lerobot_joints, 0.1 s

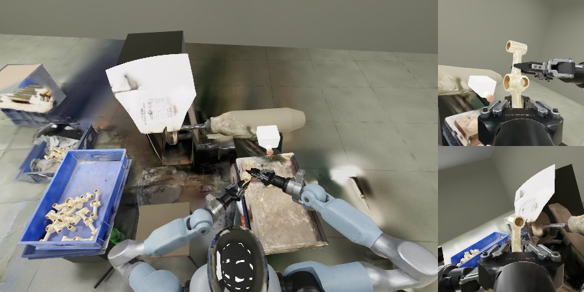R joints -95 -6 58 120 108 -3 -20, 486 -126 855, 57 81 -12, 73 -57 -38, 20. L joints 15 -50 31 -128 -74 13 -29, 462 -120 794, 64 -76 -9, -72 -64 26, 21. Camera -71 34 1744, 63 -3 -78, -8 -100 -2
{"right_j1.pos": -94.7, "right_j2.pos": -6.2, "right_j3.pos": 57.5, "right_j4.pos": 120.2, "right_j5.pos": 107.5, "right_j6.pos": -3.1, "right_j7.pos": -20.2, "right_grip.pos": 20, "left_j1.pos": 15.0, "left_j2.pos": -49.7, "left_j3.pos": 31.4, "left_j4.pos": -127.8, "left_j5.pos": -74.0, "left_j6.pos": 13.2, "left_j7.pos": -29.0, "left_grip.pos": 20}

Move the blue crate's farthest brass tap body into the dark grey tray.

{"right_j1.pos": -94.6, "right_j2.pos": -6.0, "right_j3.pos": 57.5, "right_j4.pos": 120.3, "right_j5.pos": 107.4, "right_j6.pos": -3.2, "right_j7.pos": -20.2, "right_grip.pos": 0, "left_j1.pos": 15.0, "left_j2.pos": -49.7, "left_j3.pos": 31.4, "left_j4.pos": -127.8, "left_j5.pos": -74.0, "left_j6.pos": 13.2, "left_j7.pos": -29.0, "left_grip.pos": 53}
